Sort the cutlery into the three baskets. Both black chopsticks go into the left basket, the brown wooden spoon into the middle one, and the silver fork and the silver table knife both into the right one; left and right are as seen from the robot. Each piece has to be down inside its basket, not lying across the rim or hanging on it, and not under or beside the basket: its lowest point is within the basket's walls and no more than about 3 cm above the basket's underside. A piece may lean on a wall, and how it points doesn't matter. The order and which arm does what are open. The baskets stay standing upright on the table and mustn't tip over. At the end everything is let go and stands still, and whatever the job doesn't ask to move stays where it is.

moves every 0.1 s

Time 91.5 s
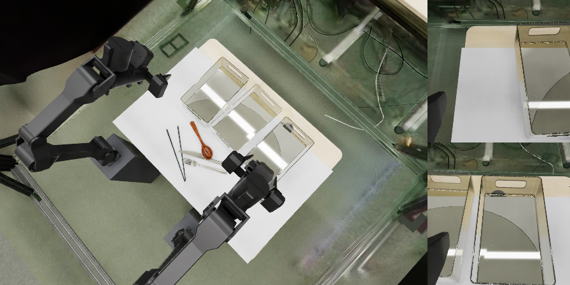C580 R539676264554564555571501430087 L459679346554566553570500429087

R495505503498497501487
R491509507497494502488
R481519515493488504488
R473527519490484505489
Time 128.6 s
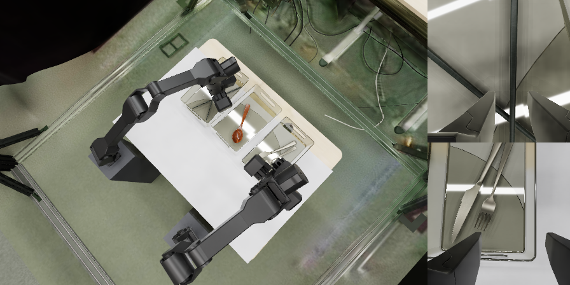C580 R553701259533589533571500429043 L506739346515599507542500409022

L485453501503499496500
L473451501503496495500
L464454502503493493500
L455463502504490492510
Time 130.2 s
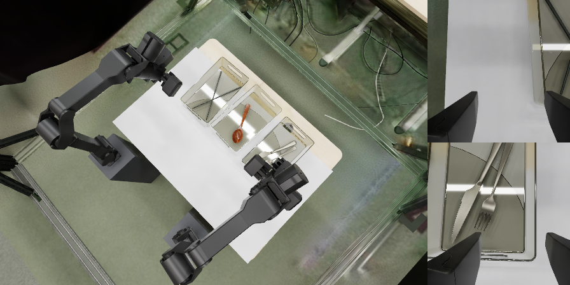C580 R553701259533589533571500429043 L462701350533588533571501429045

hold
hold
hold
hold
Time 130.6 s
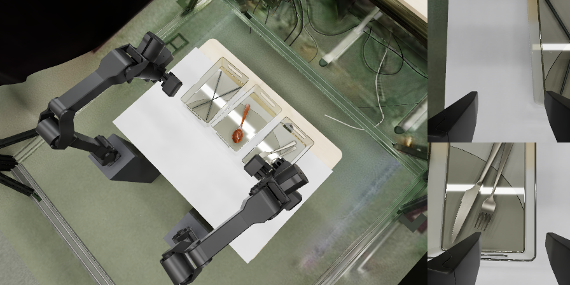C580 R553701259533589533571500429043 L462701350533588533571501429045

hold
hold
hold
hold
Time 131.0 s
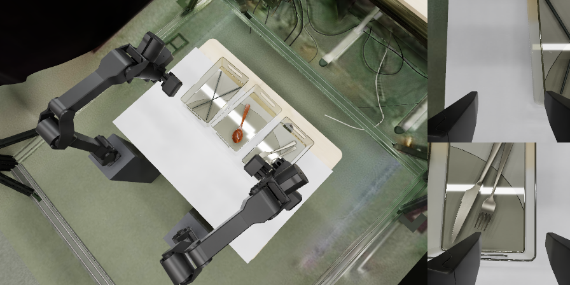C580 R553701259533589533571500429043 L462701350533588533571501429045

done
